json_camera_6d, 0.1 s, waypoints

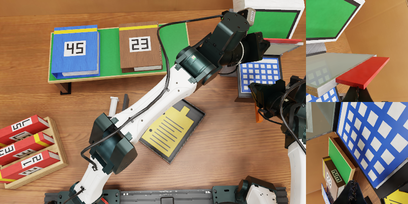R 294 -45 756, -31 -49 82, 30 77 57, 0. L 292 -147 678, 87 -22 43, 45 4 -89, 0. Camera 931, -2 -33 -94
{"right": {"position": [0.294, -0.045, 0.756], "rotation": [0.903, -0.421, 0.090, 0.300, 0.766, 0.569], "gripper": 0.000}, "left": {"position": [0.292, -0.147, 0.678], "rotation": [-0.183, -0.974, -0.135, 0.450, 0.039, -0.892], "gripper": 0.000}}

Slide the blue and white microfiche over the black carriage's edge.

{"right": {"position": [0.268, -0.084, 0.786], "rotation": [0.932, -0.348, 0.100, 0.238, 0.797, 0.556], "gripper": 0.000}, "left": {"position": [0.294, -0.145, 0.675], "rotation": [-0.160, -0.975, -0.153, 0.435, 0.069, -0.898], "gripper": 0.000}}
